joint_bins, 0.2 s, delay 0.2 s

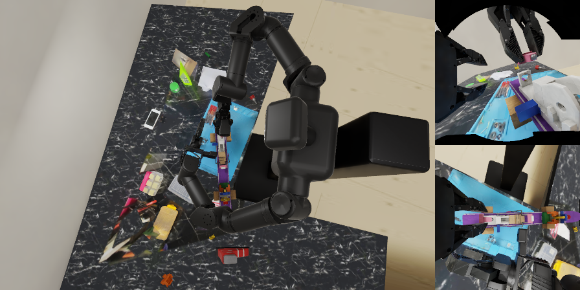R joints 85 -130 -68 -137 -50 55 25, 282 -73 135, -8 28 -96, 97 24 -1, 33. L joints 128 153 102 -71 -69 -37 22, 405 -116 114, 0 -96 -28, 24 27 -93, 54. Camera 245 211 1259, 4 -19 -98, -98 -21 0

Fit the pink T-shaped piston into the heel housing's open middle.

130 127 130 130 130 127 127 61 128 128 128 128 128 128 128 127
